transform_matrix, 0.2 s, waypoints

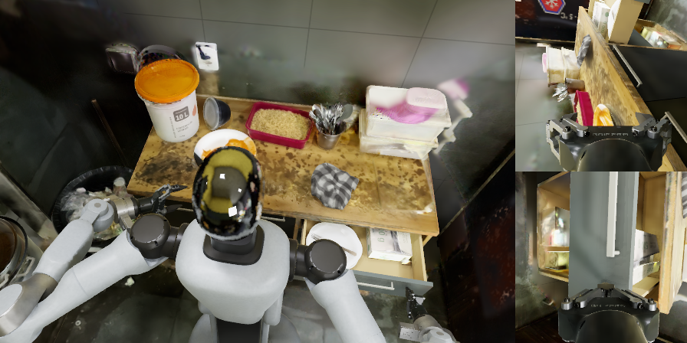R 136 -572 -75, 80 3 -59, 59 3 81, 0. L 270 252 130, 59 -71 -38, -24 29 -93, 99. Camera -360 -113 1205, 58 10 -81, 16 -99 0
right matrix: -0.043 0.592 0.804 0.136 0.999 0.026 0.034 -0.572 0.000 0.805 -0.593 -0.075; gripper: 0.000
left matrix: -0.769 -0.242 0.591 0.270 -0.639 0.290 -0.713 0.252 0.001 -0.926 -0.377 0.130; gripper: 0.099

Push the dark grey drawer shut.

right matrix: -0.050 0.573 0.818 0.157 0.999 0.034 0.038 -0.571 -0.006 0.819 -0.574 -0.071
left matrix: -0.769 -0.242 0.591 0.270 -0.639 0.290 -0.713 0.252 0.001 -0.926 -0.378 0.130; gripper: 0.100
